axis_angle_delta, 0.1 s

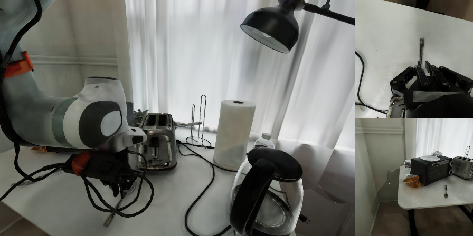R 420 1 39, 0 0 -100, -13 99 0, 18. Camera 152 -275 416, 89 31 -34, 34 -94 2

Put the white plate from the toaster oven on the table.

position: 0.8 4.3 6.4; rotation: -0.54 -0.41 0.73 6.7; gripper: 1.8
